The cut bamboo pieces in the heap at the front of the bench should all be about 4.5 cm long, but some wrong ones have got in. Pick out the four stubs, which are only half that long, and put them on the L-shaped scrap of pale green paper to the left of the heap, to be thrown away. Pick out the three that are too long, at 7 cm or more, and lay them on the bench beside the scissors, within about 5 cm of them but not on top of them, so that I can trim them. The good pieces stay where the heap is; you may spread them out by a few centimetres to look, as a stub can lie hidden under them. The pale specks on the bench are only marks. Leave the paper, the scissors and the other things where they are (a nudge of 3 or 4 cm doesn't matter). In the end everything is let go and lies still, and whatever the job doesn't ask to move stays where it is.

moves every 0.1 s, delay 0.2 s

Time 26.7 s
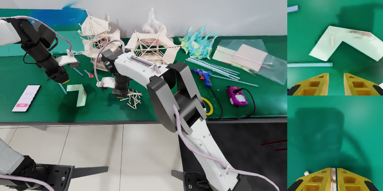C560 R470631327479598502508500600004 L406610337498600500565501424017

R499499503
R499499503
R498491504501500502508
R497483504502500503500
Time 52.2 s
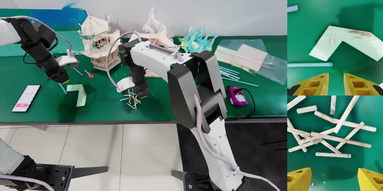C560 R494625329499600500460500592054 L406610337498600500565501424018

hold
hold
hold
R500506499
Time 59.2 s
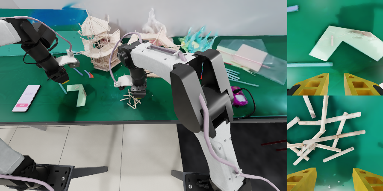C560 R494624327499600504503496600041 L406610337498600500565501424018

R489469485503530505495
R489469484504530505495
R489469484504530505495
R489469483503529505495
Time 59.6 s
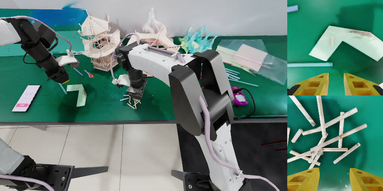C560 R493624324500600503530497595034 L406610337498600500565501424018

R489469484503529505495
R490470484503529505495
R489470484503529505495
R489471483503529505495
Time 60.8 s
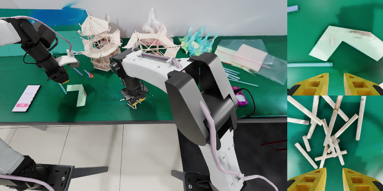C560 R492625314505600498591496542018 L406610337498600500565501424018

R488481494503514506500
R488483495504508506500
R489486495504506506500
R490486494503505505500
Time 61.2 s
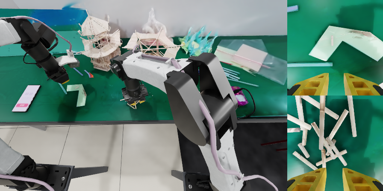C560 R491627313504600498597496523018 L406610337498600500565501424018

R489485494503504505500
R488483495503503505500
R489482495503502505500
R489482494503501505500
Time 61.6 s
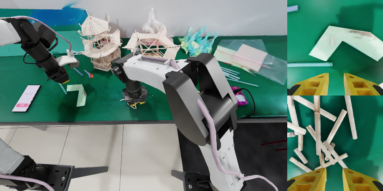C560 R491629313504600499598496519018 L406610337498600500565501424018

R489482494502501505500
R489481494502500505500
R489481495503500505500
R490482495502500505500
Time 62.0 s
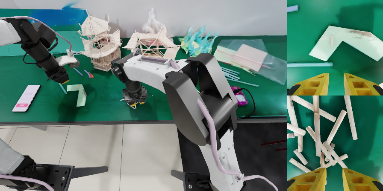C560 R491629313504600499598497518018 L406610337498600500565501424018

R492484498502500504500
R496489500
R500495502
hold
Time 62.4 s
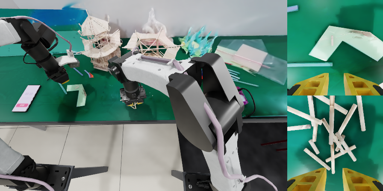C560 R488625312500600500598500518018 L406610337498600500565501424018

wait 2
R500503502501508500500
R499507502501516500500
R499512502500516500500
R501517500499513499500
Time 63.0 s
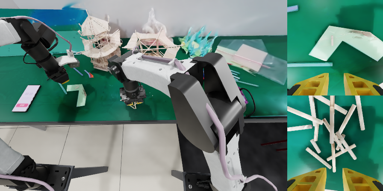C560 R488624312499600501599501515018 L406610337498600500565501424018

R502519498499508498500
R503520497498505498500
R504519496498503497500
R504519496497501497500
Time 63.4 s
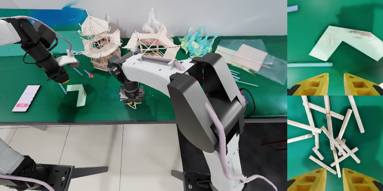C560 R487625313497600503600503503018 L406610337498600500565501424018

R504517496497500497500
R504517497498500497500
R504517497498500497500
R504516496497500497500
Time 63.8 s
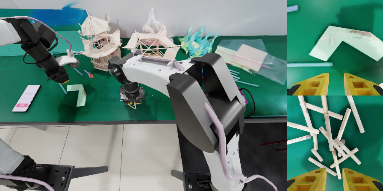C560 R487626313497600503600503501018 L406610337498600500565501424018

R504516496497500497500
R504516497497500497500
R504515497497500497500
R503514497498500497500
R503511498
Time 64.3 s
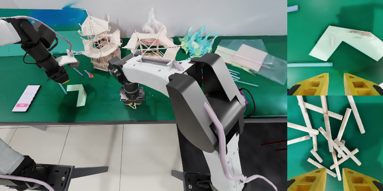C560 R487627313497600503600503501018 L406610337498600500565501424018

R502505499
R500501500500500500495
R500500501500500500495
R500500500500500500495
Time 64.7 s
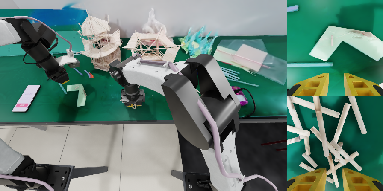C560 R488630312499600501600501501017 L406610337498600500565501424018

R501500500500500499495
R501500501500500499495
R501500501500500499495
R501500501500500500495
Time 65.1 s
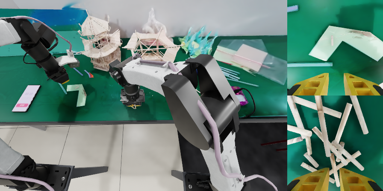C560 R487630312499600501600501501009 L406610337498600500565501424018

hold
hold
hold
hold
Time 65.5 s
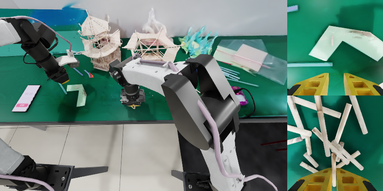C560 R487630312499600501600501501003 L406610337498600500565501424018

R499491502502500501508
R497481504504500503500
R495468506507500506500
R494456508509500508500
R499459505508508507500
R503465502505516506500
R508476498502523504500
R511484495500527503500
R512486495499529502500
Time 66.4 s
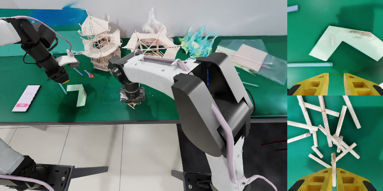C560 R487625312496600504600504494003 L406610337498600500565501424018

R511484497500531503500
R509485500500531504500
R508488500500532504500
R504491502500531504500
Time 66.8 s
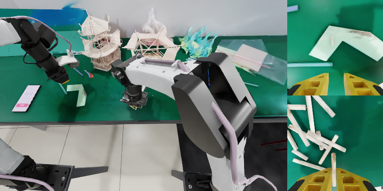C560 R491627309500600501595501468003 L406610337498600500565501424018

R500493503499531504500
R497496504500526504500
R497500504500522504500
R497502504500515504500
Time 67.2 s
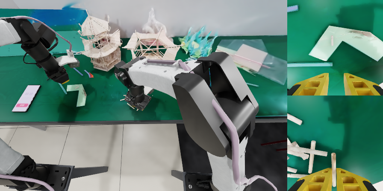C560 R493629308501600498582498443003 L406610337498600500565501424018

R500505501499509503500
R501504500499505502500
R501502500499504502500
R500500501499503502500 L510501497500497500495
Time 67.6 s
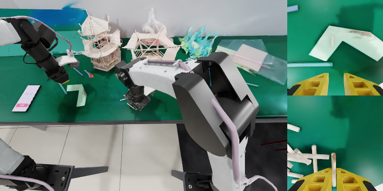C560 R492630309499600499574500433003 L406610337498600500565501424018

R500499501499502502500 L520502495500493500495
L531504490500485500495
L542504487500480500500
L530499492502483500500
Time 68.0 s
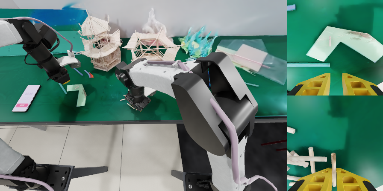C560 R492630309499600499573500432003 L408611336498600498568500427013

R499499500500501501514 L530495493503479500500
R499499500500501501511 L533494493504476500500
R499499500500500500505 L527493494504481500500
R498488502503500502500 L531494493503480499500
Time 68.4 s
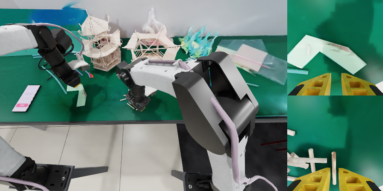C560 R492630309498600498572500431012 L419614332498600496579499439012

R496478505505500504500 L533495492503477499500
R496478504505500504500 L526495494504481499500
R494465507508500506500 L531496492503479499500
R493452509511500509500 L534496491503476499500
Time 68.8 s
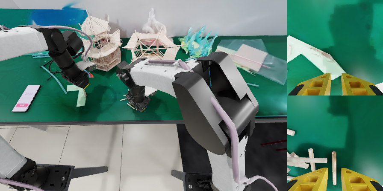C560 R492630309497600498572501430015 L429614330498600496589500454012

R493456508510500508500 L528495494503481499500
R507458504507500505500 L532496493503479499500
R521463499503500502500 L535498493503477499500
R520470499 L528498495503481499500
